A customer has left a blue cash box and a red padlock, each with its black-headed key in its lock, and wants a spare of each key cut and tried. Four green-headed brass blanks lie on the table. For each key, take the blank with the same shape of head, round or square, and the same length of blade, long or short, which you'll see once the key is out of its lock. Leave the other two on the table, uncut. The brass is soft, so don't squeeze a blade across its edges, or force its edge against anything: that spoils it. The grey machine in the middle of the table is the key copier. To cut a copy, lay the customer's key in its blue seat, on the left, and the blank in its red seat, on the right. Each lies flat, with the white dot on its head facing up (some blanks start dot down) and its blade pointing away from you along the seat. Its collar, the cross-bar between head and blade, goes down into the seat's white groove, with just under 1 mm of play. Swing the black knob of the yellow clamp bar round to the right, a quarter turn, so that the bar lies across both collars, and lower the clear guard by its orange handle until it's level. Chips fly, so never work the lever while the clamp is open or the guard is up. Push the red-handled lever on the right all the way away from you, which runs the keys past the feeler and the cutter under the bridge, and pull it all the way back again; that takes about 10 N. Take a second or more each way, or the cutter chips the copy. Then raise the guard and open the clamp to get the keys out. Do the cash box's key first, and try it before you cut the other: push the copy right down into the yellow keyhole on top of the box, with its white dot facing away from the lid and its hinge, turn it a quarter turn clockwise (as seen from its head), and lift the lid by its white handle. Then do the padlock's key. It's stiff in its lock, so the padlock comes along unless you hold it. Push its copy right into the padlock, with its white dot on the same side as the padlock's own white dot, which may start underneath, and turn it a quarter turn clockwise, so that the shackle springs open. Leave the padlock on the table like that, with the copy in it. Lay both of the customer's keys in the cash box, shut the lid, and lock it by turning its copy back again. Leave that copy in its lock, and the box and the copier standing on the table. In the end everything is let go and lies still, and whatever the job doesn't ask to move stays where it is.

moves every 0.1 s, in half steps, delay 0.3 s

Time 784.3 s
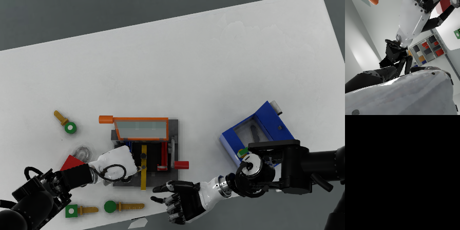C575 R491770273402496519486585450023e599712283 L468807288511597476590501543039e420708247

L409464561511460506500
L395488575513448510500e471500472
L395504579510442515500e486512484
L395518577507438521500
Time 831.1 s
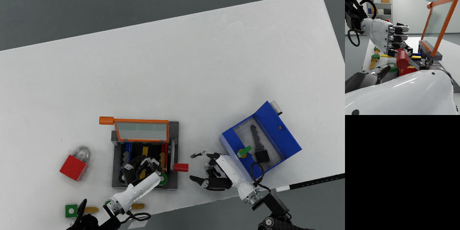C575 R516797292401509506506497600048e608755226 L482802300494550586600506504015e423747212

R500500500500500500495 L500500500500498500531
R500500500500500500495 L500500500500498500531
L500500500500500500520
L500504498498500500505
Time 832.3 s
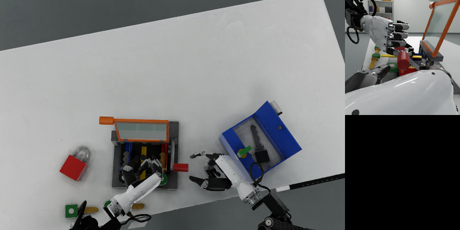C575 R515796292401513503502490600048e609755228 L483799297495549587600505503035e420745210

R477476493551474462500e513488526 L465472445517558541500
R477480491550472458500e511488524 L474482454519558539500
R475484491546474456500 L481490461521556537500
R475488491544472453500 L490498468524556535500
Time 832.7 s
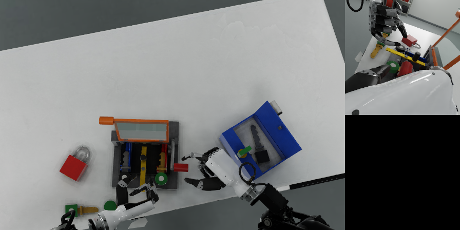C575 R511792290406534494481462590048e611753233 L480794283514545588593526472035e410736208

R476492487543472451500 L495502473524558533500
R475494489541470449500 L496508483526558534500
R474494486539468451500e490468591 L499510492528556534500e505454569
R475494491540468453500e478448620 L501510496526556534500e510452576
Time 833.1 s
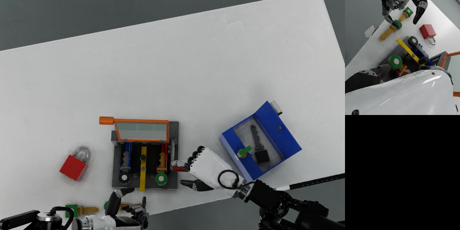C575 R506791287425566494448448567048e613749241 L478794273541539583563554444035e405725214

R477494493543464451500 L498502514530558534500
R478494497544462453500 L492508515530558536500
R474494495542460457500 L488512513526558536500
R476500495544458457500 L484512516526556536500e537450571
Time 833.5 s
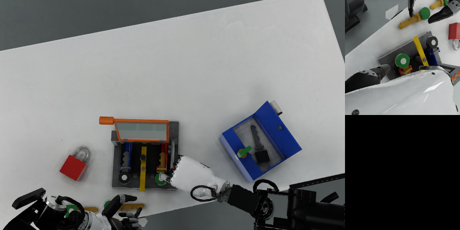C575 R502793283456590501417459539048e609743258 L477799268563539567520575437035e407718226

R475502493546458460500e401432582 L483510524526558536500e543448570
R478520501539464467500 L473502537527560538500
R479534509531468476500 L465502534525558538500
R488542513518482486500e439472522 L451500536523556539500
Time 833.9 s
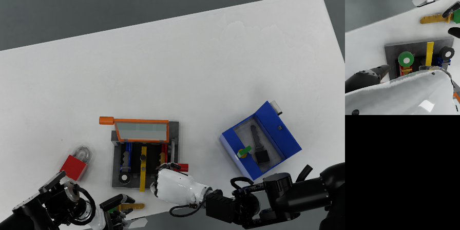C575 R499795281485597522401484504048e596732277 L472804268575549545474584452035e412710238

R490536517506494497500 L444498539521556539500e556444550
R494520511 L441494547523558539500
R499508504e479482507 L439490551523558541500
Re474474511 L431486550521556541500
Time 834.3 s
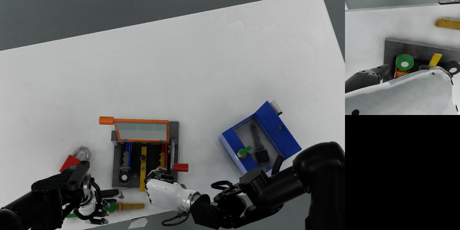C575 R496802283494593537401500485048e581724285 L462806273572566522437575483035e421702248

R498498504 L425482553519556541500e559458528
L420478554519554541500e563460524
L425472565521558543500
Re481480508 L437494552515548536500
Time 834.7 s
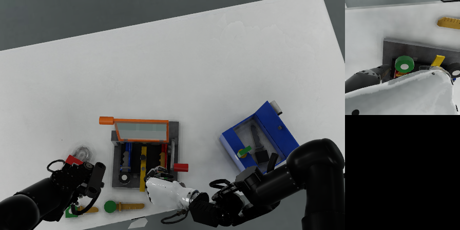C575 R496804283494593537401500485048e577722286 L445805282554584506418552524035e431694254

Re479478507 L452518540512538530500
R496496501 L481536520506522515500
L510546501500506502500
L510530497e516526504
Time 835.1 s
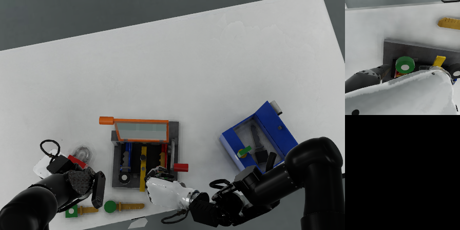C575 R496804283495593537401500486048e576720287 L429802293529596502422523558035e440690258

L504512497
hold
hold
hold
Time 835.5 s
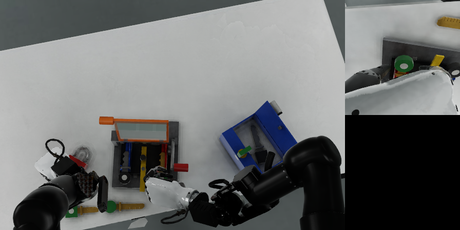C575 R495804284494593537401500485048e575720287 L428809294526597502424519563035e443697259

hold
hold
R500502500 L502500500500502500540
R500504502 L500500500500500500540
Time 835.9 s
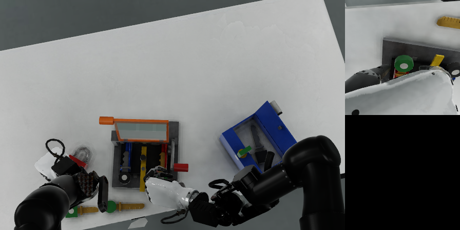C575 R495804284494593537401500485048e575719287 L428809294526597502425519563035e443697259

R500500500 L500500500500500500532
R500500500 L500500500500500500517
L498500500500500500505
hold
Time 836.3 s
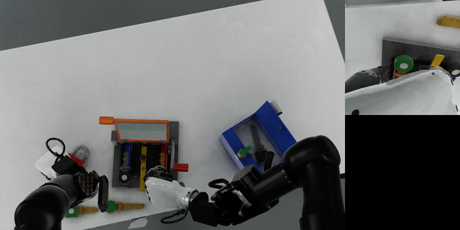C575 R495804284494593537401500485048e574719287 L429808295526597502425519563068e444696259

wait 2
R500502500 L496500499
R500504502 L494502499
R500506502 L494504501
R502506500 L494504501500502502500
R502508500 L494504501
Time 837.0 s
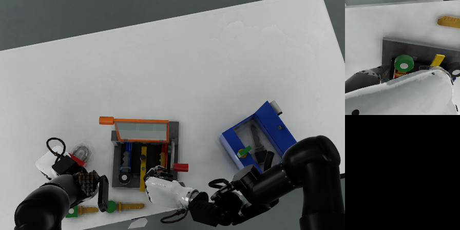C575 R495804284494593537401500485048e574719287 L429808295526597502425519564076e443697259

R500508500e490496501 L496506499
R500506500e488494502 L498506500
R500504502 L498506500
R499504504 L500506500
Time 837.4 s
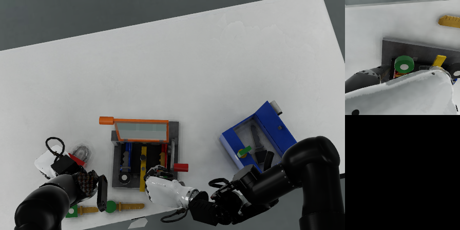C575 R496806284494593537401500486048e574720287 L428809296525597502426518564076e443697259

R499506504 L500508498
R500506502 L500508498
R500506500 L500508498
R500506500 L502506500
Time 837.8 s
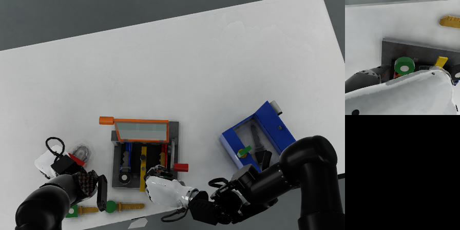C575 R495806285494593537401500485047e573719287 L428810296525597502426518564077e443698259

R500506500 L502506500
R502506500 L500506500
R500506500 L500506498
R500506500 L502508498
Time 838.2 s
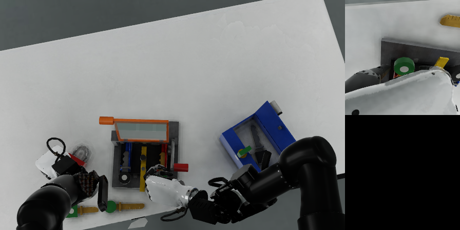C575 R495807285494593537401500486047e573720287 L428811296525597502426518564077e444699259

R500506500 L502508498
R500506500 L500508498
R500506502 L500506500
R500506500 L500506500
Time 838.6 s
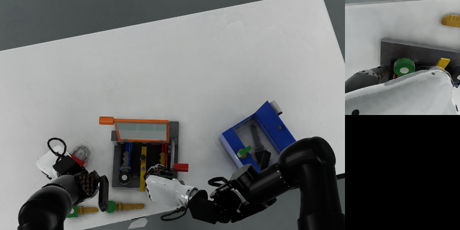C575 R495808285494593537401500486047e572720287 L428812296525597502426518564077e444700259

L502506498
L502506498
L502506500
L502508500
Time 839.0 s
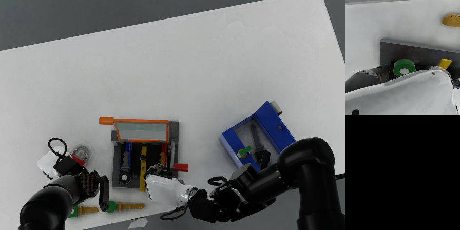C575 R495809286494593537401500486047e572721287 L428813296525597502426518564077e444701259

L502508498
L501506496
L500504498
hold
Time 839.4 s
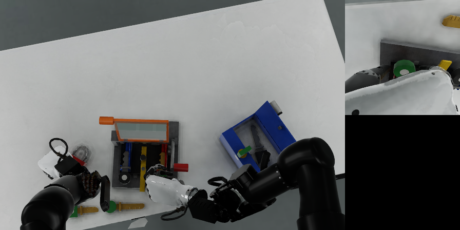C575 R495809286494593537401500485047e572721287 L429814296525597502426518565077e444702259

hold
hold
hold
R500500500500500500460 L500500498498502500460
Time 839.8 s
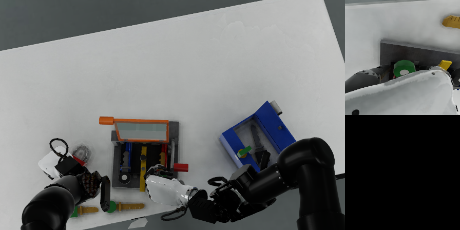C575 R495809286494593537401500485047e572721287 L429814296525597502426518565077e444703259

R500500500500500500460 L500500498498502500460
R502500502500500500471 L498498502500500500460
R502500502500500500471 L498498502500500500460
R502500502500500500471 L500498502500500500460
L500498502500500500460
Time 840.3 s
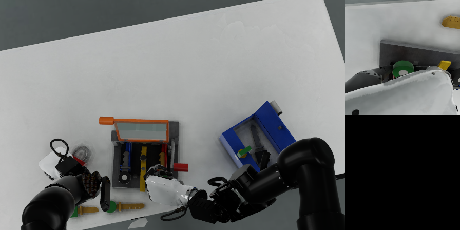C575 R495809285494593537401500485034e572721287 L429815296525597501426519565060e444703259

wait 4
R501478496 L498478500
R499458492 L498454500
R497426475495498505490 L517428492496486483490
R497404463490498513490 L539414483490474466490
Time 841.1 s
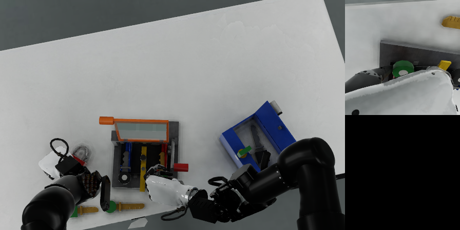C575 R495809285494593537401500485034e573720287 L429814296526597500426519565060e444701259

R502386482476496531490 L551422480486466454490
R508380503462494545490 L561438478485460446490
R521378523459500551490 L569444479485456444490
R525380521459502553490 L575444480485456444490e461468473
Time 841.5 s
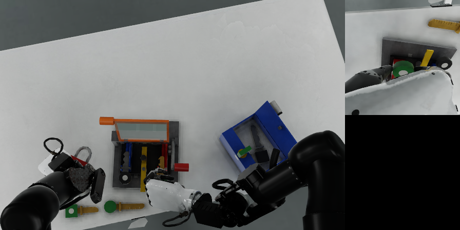C575 R495794279487595529402491483034e579712288 L436801292542591498424536554060e439689257

R532382516459504551490 L584438487487456444490e471472474
R535382513461504551490 L595430496489456442490
R536382505467504550490 L595424502493456445490
R536384501470506546490 L590422504493456447490
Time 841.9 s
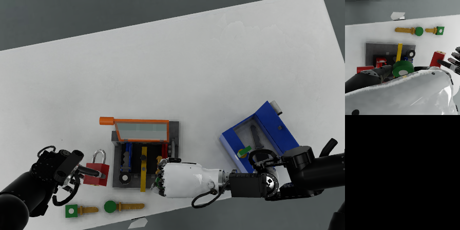C575 R498768279451587499413452489034e602702282 L452790287575566508434571524060e429681251

R539382495472506545490e576536429 L589414514495458447490
R543386494474506541490e573546421 L582412521497460447490e475492475
R551396499475504535490 L573408526495462447490e479494479
R550396500476502533490 L573398530493464447490
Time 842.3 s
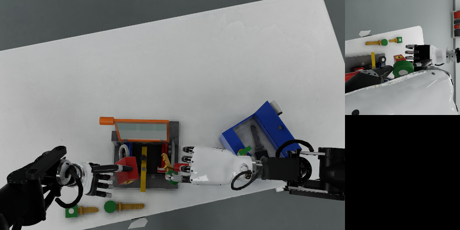C575 R504743279424562481436423506034e616701272 L474773288589533532465594503060e422678245

R547408508483500526490 L560396536491466446490
R545422514485498520490 L552398537487466446490
R519462525493498511490 L540406535486470450490
R496498530498500504490e493538507 L532418530486474454490
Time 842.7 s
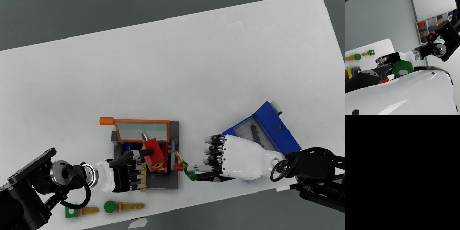C575 R513719279411536474458412521034e627706259 L490752295583500556504600494060e418677241

R492504517e496542503 L521438525489480464490
R497502506 L514460516491488475490
L507482507496494487490e492516497
L504496501e492512497
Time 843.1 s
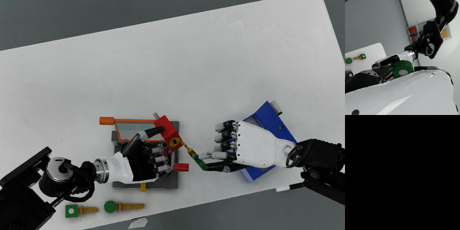C575 R517713284409529471464410525034e628706257 L498733303565479573540591489060e415679239

L498506498
hold
hold
hold
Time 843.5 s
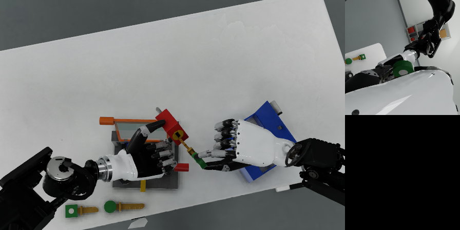C575 R517713284408528471464410526034e628708257 L500729304560476576548587489060e414681239

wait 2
R496502499504504501490
R494506499508510499490
R494508501504506499490
R495508507e499528496
R493508511e496536498
R497506508
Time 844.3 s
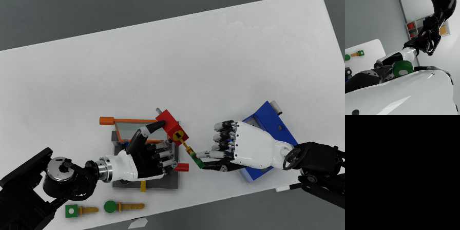C575 R515714284407529476465410524034e628710257 L500729304560476576548587489060e414681239

R497508506
R495508507
R495508505e495532495
R495508505e495538493
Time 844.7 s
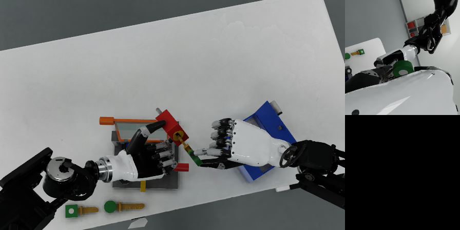C575 R515715286407529476465410525034e627714256 L500729304560476576548587489060e414681239

R495510507
R495510509
R495508509
R493510509e490528499
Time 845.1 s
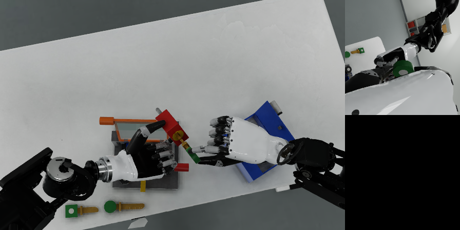C575 R514717288407529476465410525034e626718256 L500729304560476576548587489060e414681239

R495508505e493530495
R495508505
R495508507
R493510509
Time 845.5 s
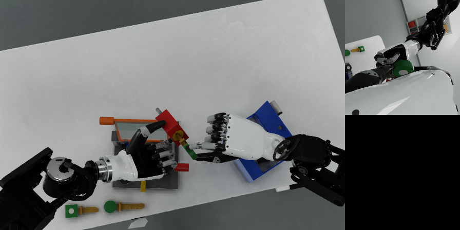C575 R512718289408530476465410524034e625722257 L500730304560476576548587489060e414681239

R493510511
R493510511e488524500
R494510511e488526498
R494510511
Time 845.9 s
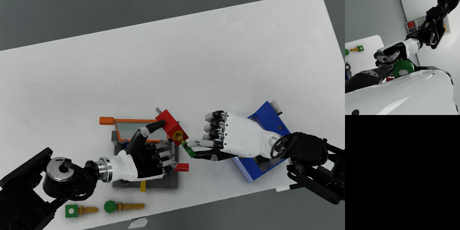C575 R511719291407529476465409524034e623725257 L500730304560476576548587489060e414681239

R494512511
R497508508
R498506504
R500504502
